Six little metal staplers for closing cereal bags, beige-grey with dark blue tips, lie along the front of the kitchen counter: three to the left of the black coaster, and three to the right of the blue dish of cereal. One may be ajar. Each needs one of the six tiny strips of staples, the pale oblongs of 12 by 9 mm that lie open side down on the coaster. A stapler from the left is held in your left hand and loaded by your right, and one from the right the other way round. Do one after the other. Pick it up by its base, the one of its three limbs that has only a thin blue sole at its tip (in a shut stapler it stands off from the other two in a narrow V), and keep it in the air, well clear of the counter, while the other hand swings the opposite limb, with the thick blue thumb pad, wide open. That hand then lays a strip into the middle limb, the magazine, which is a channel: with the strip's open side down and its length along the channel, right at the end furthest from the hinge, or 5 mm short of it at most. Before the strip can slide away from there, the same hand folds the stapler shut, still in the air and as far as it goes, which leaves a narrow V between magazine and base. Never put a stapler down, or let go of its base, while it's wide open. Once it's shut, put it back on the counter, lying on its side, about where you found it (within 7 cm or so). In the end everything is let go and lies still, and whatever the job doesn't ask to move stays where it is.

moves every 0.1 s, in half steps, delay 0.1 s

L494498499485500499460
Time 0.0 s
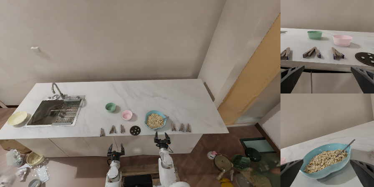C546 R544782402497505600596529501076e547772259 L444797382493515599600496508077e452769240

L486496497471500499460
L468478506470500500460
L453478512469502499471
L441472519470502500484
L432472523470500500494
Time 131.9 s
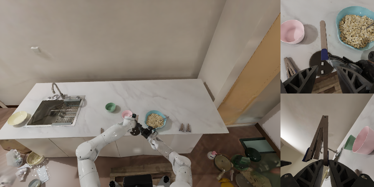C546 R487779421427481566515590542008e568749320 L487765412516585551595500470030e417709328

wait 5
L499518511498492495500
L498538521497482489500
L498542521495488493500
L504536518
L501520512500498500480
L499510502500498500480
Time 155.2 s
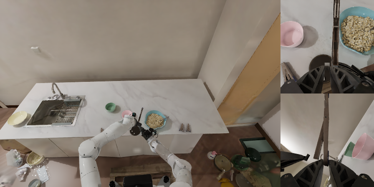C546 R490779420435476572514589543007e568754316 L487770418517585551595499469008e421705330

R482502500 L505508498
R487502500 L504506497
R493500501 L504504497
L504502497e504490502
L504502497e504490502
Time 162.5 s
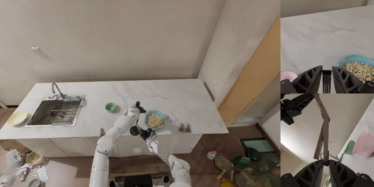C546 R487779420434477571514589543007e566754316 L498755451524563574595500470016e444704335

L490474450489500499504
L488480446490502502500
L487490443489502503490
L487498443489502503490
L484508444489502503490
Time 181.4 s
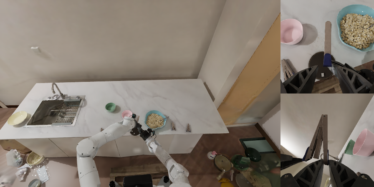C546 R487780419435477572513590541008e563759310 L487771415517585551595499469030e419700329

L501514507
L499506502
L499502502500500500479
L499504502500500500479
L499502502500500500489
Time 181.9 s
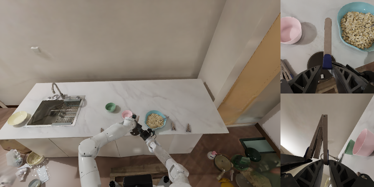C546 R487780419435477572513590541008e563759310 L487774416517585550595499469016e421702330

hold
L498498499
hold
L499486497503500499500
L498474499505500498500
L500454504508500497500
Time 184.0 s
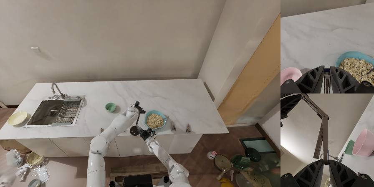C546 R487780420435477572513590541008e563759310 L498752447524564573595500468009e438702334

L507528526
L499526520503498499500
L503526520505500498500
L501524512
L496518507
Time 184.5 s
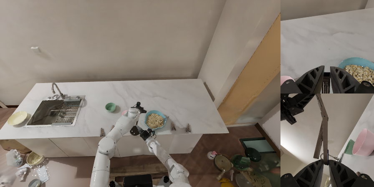C546 R487780419435477572513590541008e563759310 L500758454526559576595499468009e447707335

L499514506503498499500
L500512504503498499516
L499510502500500500516
L495494488500500500509
L489482474
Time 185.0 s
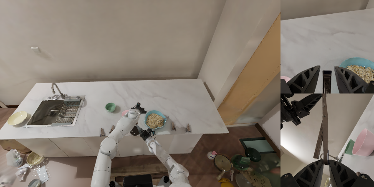C546 R487780419435477572513590541008e563759310 L500761454526558577595499469024e449709335

L494482481
L504490493
hold
L497498501
L497498501
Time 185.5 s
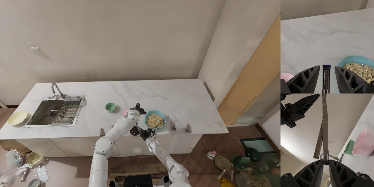C546 R487780419435477572513590541008e563759310 L499759451526558577595499469024e442707335

L496498503
L497498501
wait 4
R516500499 L497472494492496503500
R532498499 L493442487486494504500
R538500500 L501430489489496503500
R547502500 L493468467487496502491
R557500498 L482500443485494503491
R559500499 L479512441487494502494
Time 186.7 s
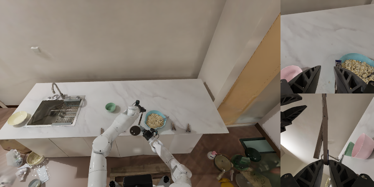C546 R495778419435476572513590541007e568759309 L496750446519568571597499475019e439702334

R547502497 L489528447490498502500e457522491
R536502496 L488548451490498502500
R530502498 L487554452490498502500
R528502499 L488554458493498501500
R523502499 L488560458493498501500
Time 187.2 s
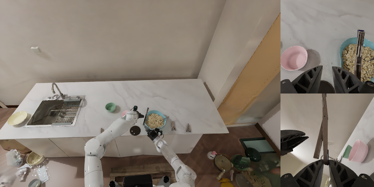C546 R505778419435477572513590541007e574758307 L491758433515574566598498479016e429706332

R521502500 L487562459492498503500
R519500499 L486564461492498503500
R519500499 L488566462493498501500e481540488
R516502499 L487566464495498502500e482540486
R516502499 L490564463493498501500
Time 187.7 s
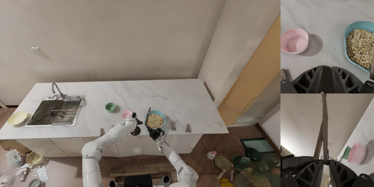C546 R509777419435477572513590541007e576757306 L487773424512577562598499482016e423713329

R514502498 L487566464492498503500
R513504500 L486566466492498503500
R510502498 L488566467492498503500
R511502501 L488566467492498503500
R509502500 L489562469494498503500e496536486
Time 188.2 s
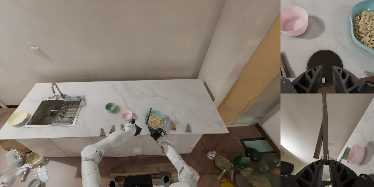C546 R511777419435477572513590541007e577757306 L484788416510581557599498485016e421720327

R506504501e497506494 L492540480e497528489
R504504500 L496534482494498499500
R501506498 L494532486
R499506497 L492532485495498502500
R501504498 L494528486495498502500
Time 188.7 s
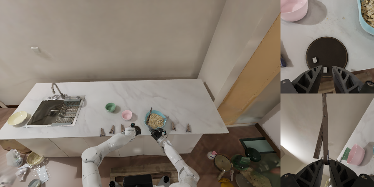C546 R512777419435477572513590541007e577757305 L483798412508583554599499486016e420725325

L497522489
L500520491497500501500
L499518493
L500518491497500501500
L500518491
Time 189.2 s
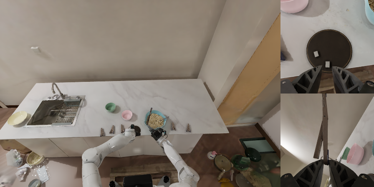C546 R512778419435477572513590541007e577757305 L481802410507585553599499488016e420727324

L499516493497500501500
L501510494
L505506496
L505504496
L504504497
L502504496
L502504496
L504504497
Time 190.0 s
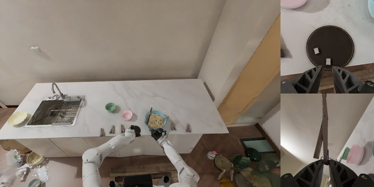C546 R513778419435477572513590541007e577757305 L481804409507585552599499488016e420727324

hold
hold
hold
hold
L498506504
L499510506
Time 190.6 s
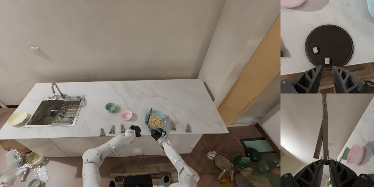C546 R513778419435477572513590541007e577757305 L481805409507586551599499488016e421728324

L501512507
L503512506
L501514507
L500510504
L500508504
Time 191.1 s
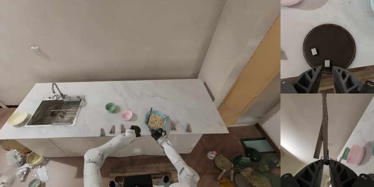C546 R513778419435477572513590541007e577757305 L481808410507586551599499488016e423729325

L502510505
L500508504
L499506502
L502504501
L502506501
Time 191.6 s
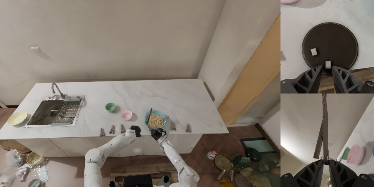C546 R513778419435477572513590541007e577757305 L481810411507586551599500488016e424729325

L502506501
L500506500
L500508500
L500500500
L500500500
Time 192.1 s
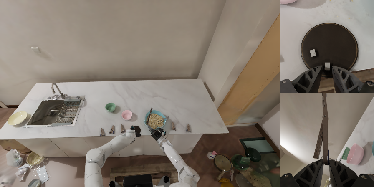C546 R513778419435477572513590541007e577757305 L482810411507585552599499488016e424729325

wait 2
L500500500
L500498500
L500496500
hold
L500496500500500500491
L500496500503500499491
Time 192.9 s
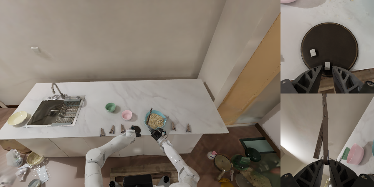C546 R513778419435477572513590541007e577757305 L482810411507586551599499488013e425729325

L500496500
hold
hold
hold
L499470502
L499440502500502500500
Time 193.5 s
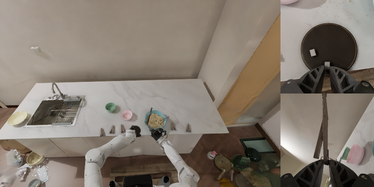C546 R513778419435477572513590541007e577757305 L482809411507585552599499488008e424729325

L504430505
L504430505501504498500
L504428502
L501430507503504499500
R497500501 L505430507503506499500e491486500
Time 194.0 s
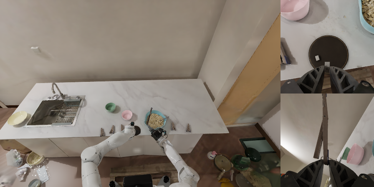C546 R513778419435477572513590541007e577757305 L482793411508586551599499485008e419723326

L504428505502506501500e493486501
R496500500 L509432505
R481502501 L509432509501506498500
R468502501 L510428512501508498500
R463502501 L509432514503506499500
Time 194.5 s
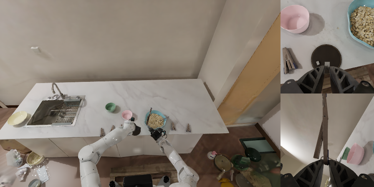C546 R511778419435477572513590540007e576758305 L483777412511586551598499480008e418718326

R449502503 L510454515503506499500
R437504503 L513472514503508499500
R434502501 L514480512503508499500
R459500501 L510486507
R466500500 L508498506500504500500e504480505
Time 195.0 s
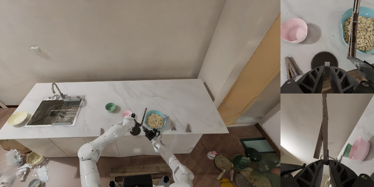C546 R498779419435477572513591540007e569759307 L485768415514585551597500475008e419713328

R467502503 L508506506500506500500e504478505
R465502502 L505508507
R472500501 L504508505500504500500
R477500501 L507506504
R481500501 L504506502
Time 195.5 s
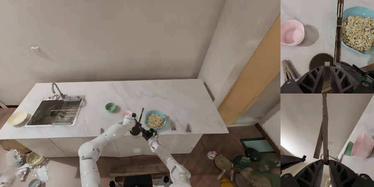C546 R491779419435477572513591540007e565760309 L486769417516585551596499471008e420711329

R483500502 L506506501500502500500e503484504
R484502501 L506506501e501482503
R482502500 L503502504502504501500
R486500502 L504502502
R491498500
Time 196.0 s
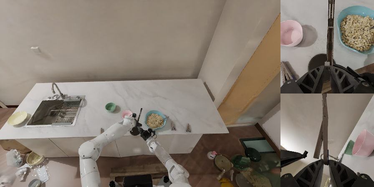C546 R488780419435477572513591540007e563760310 L487771417517584551595499469008e420709329

R497500501
hold
hold
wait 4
L505506507
L509510514
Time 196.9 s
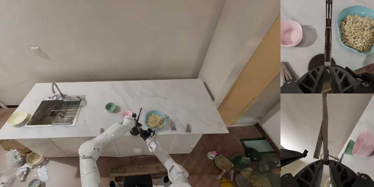C546 R487780420435477572513590541007e562760310 L487771417517584551595499469008e420709329

L511512513
L506510505497500501500
L504510502e509488505
L504512502e505488503
L499506502
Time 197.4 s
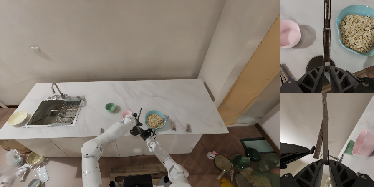C546 R487780420435477572513590541007e562760310 L489773419517585550595499469008e424709330

hold
L497500501
L497500501
L495500502
L492500503e497486501
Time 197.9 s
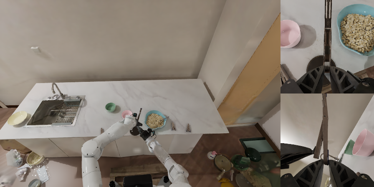C546 R487780420435477572513590541007e562760310 L489774420517585550595499469008e424708331

L495500502e497484501
L495500502
L499500502
L501502503
hold
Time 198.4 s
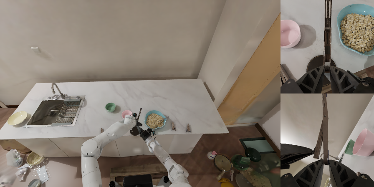C546 R487780420435477572513590541007e562760310 L488774420518585550595499468008e424706331

hold
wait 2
L498500499500500500505
L498500499500500500505
hold
L501498498
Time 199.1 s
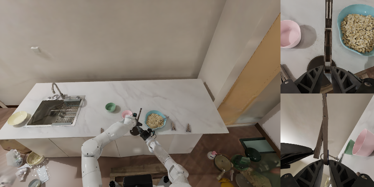C546 R487780420435477572513590541007e562760310 L488774420517585550595499469011e424706331

L499488497
L498480495
L500470496500500500520
L502464496500500500520e496472500
L503474499501500498511e497478501
